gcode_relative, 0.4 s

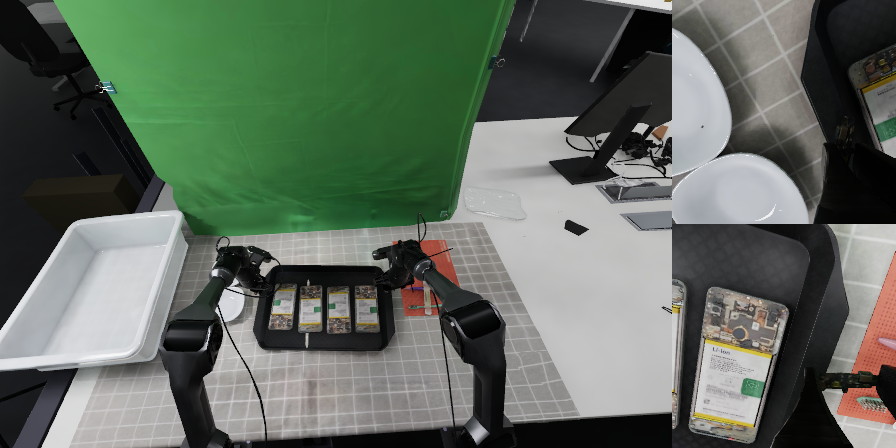R 415 -176 67, 12 2 -99, 21 -98 0, 46. L 435 256 68, 13 -5 -99, -48 -88 -2, 16. Camera -85 2 943, 66 -1 -75, -5 -100 -3

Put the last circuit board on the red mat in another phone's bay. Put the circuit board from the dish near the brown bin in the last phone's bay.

T1 G91 G1 X-64.0 Y54.2 Z-2.8 A0.0 B1.6 C-9.5 S43.3
T2 G91 G1 X-65.4 Y-84.2 Z0.7 A-1.4 B0.6 C-32.8 S12.0
